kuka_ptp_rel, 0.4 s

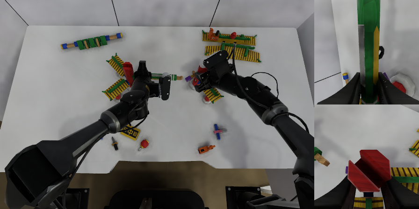R joints 13 99 -62 41 20 -54, 429 -155 117, 58 39 -72, 55 -83 -1, 30. L joints -43 111 -77 57 35 9, 427 42 98, 71 -5 -70, -70 4 -71, 20. Camera 121 4 750, 29 0 -96, 0 -100 0

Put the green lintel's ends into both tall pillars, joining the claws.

R: PTP_REL {A1 0.04, A2 0.08, A3 -0.09, A4 -0.53, A5 0.17, A6 0.64}
R: GRIP(0.0)
L: GRIP(0.0)
